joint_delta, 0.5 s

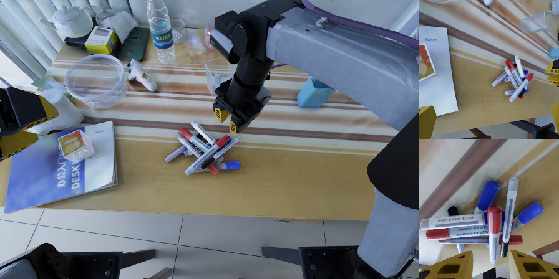R joints 35 121 108 -78 -15 83, 309 -46 109, -16 20 -97, -75 -66 -1, 26. L joints 26 66 63 -69 43 0, 247 303 217, 50 -52 -70, 13 -75 65, 93. Camera 56 10 545, 43 -2 -90, -2 -100 1

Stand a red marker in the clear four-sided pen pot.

R519496442588504514499
